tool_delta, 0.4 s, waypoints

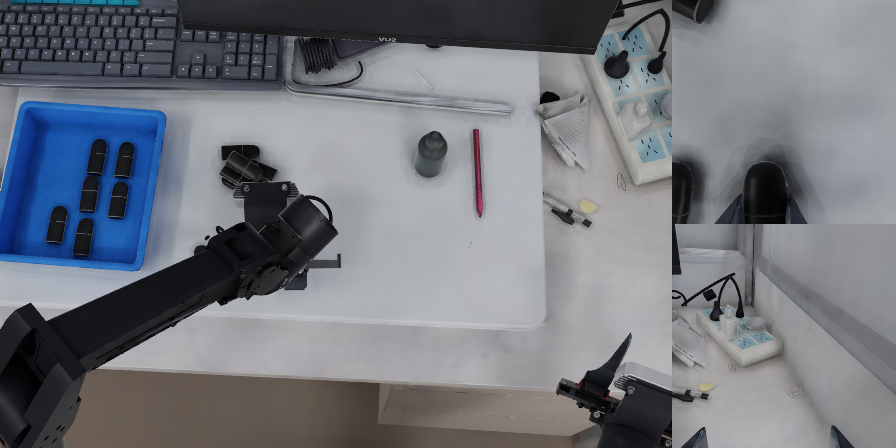R 357 998 199, 41 11 91, 91 -11 -40, 57. L -81 1094 336, 0 94 33, 100 0 1, 20. Camera 1110, 0 94 34, 100 0 0

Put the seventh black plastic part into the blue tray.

R500500500500500500499 L514476470500501500489
